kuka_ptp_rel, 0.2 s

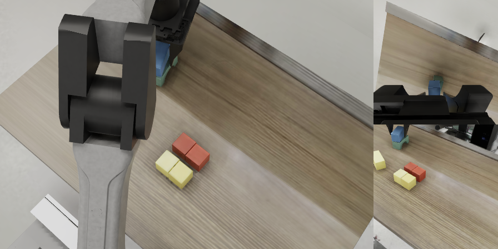R joints 31 136 121 -71 1 9, 373 230 50, 8 3 -100, 38 -93 0, 49. Camera 49 -107 750, 33 28 -90, 64 -77 0

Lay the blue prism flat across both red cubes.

GRIP(6.8)
